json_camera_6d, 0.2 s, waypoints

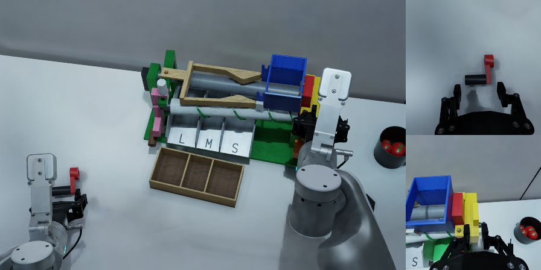R 199 -35 1001, 20 -49 85, 98 15 -15, 17. L -260 116 1087, -9 -34 94, 99 -11 6, 55. Camera 1043, 0 -49 -87
{"right": {"position": [0.199, -0.035, 1.001], "rotation": [0.052, -0.857, -0.512, 0.977, 0.149, -0.150], "gripper": 0.017}, "left": {"position": [-0.260, 0.116, 1.087], "rotation": [-0.079, -0.934, -0.349, 0.993, -0.106, 0.057], "gripper": 0.055}}

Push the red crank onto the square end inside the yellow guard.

{"right": {"position": [0.200, -0.036, 1.001], "rotation": [0.052, -0.857, -0.513, 0.977, 0.149, -0.151], "gripper": 0.017}, "left": {"position": [-0.260, 0.116, 1.087], "rotation": [-0.079, -0.934, -0.349, 0.993, -0.106, 0.058], "gripper": 0.056}}
